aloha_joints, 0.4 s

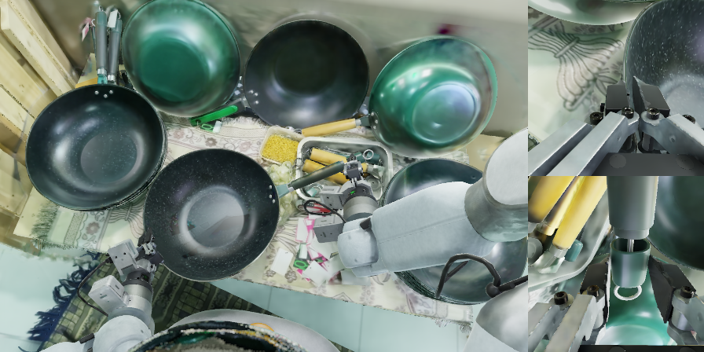R joints -122 -79 47 119 67 -42 47, 546 -147 135, 83 2 -55, 48 48 74, 29. L joints 105 -37 -10 -137 -55 -22 -60, 303 306 79, 80 26 -54, 47 -84 29, 6. Camera 131 -7 939, 39 7 -92, 19 -98 0
[1.837, -0.652, -0.176, -2.389, -0.964, -0.382, -1.044, 0.06, -2.124, -1.384, 0.818, 2.079, 1.167, -0.733, 0.819, 0.31]

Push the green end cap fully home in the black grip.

[1.837, -0.652, -0.176, -2.389, -0.963, -0.382, -1.043, 0.00, -2.278, -1.353, 0.749, 2.065, 1.200, -0.690, 1.211, 0.11]
